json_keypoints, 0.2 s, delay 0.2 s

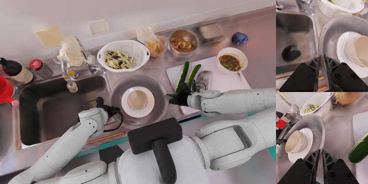R 300 -190 305, 54 48 -69, 18 -87 -46, 7. L 324 115 295, 43 -27 -86, -15 -96 23, 12. Camera 30 52 1140, 37 -11 -92, -29 -96 0
{"right": {"points": [234.9, -247.5, 387.5, 297.7, -178.7, 310.6, 302.5, -201.9, 298.5]}, "left": {"points": [272.8, 146.7, 398.6, 322.0, 99.2, 298.7, 326.6, 129.8, 291.5]}}

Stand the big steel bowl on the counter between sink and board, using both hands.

{"right": {"points": [229.2, -287.9, 366.4, 294.4, -223.5, 288.3, 297.7, -241.0, 279.2]}, "left": {"points": [280.1, 96.4, 381.7, 329.0, 49.8, 282.0, 332.9, 68.8, 277.1]}}
